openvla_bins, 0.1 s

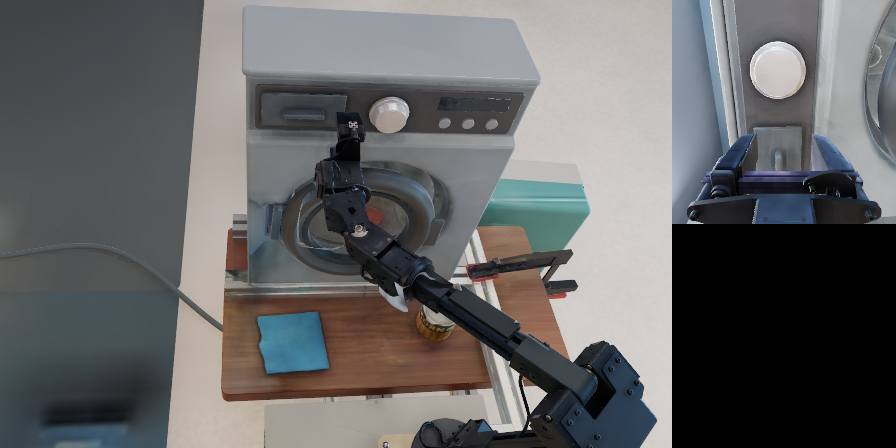R 12 -106 724, -9 -78 62, -12 63 77, 48. Camera 922, 11 -61 -78

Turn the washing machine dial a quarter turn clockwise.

136 128 128 128 128 128 255
